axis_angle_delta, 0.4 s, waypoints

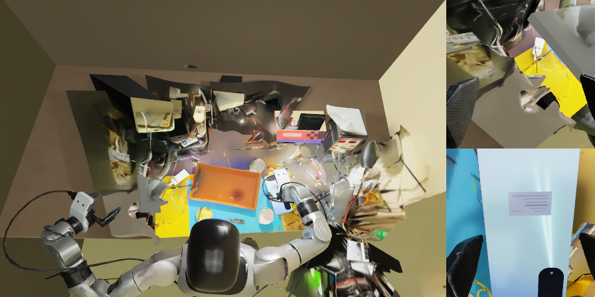R 282 -225 15, 25 6 -97, 26 -97 0, 82. L 160 347 261, 70 -42 -58, -48 -88 5, 82. Camera -12 -14 1113, 40 2 -92, 5 -100 0

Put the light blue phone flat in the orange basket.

right position: 0.0 0.2 0.7; rotation: 0.61 0.77 0.19 0.5; gripper: 6.0
